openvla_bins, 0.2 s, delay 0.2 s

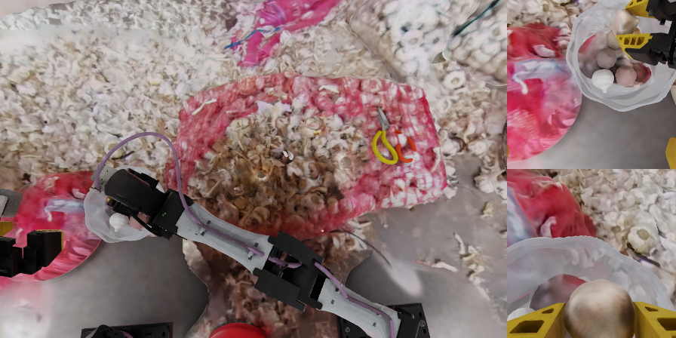R -331 44 682, -75 -19 64, 42 -87 24, 40. L -409 115 503, 8 -16 98, 99 14 -6, 94. Camera 789, 0 -34 -94

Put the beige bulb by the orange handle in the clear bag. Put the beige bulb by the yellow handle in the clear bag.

125 137 142 124 133 127 0 128 128 128 128 128 128 254
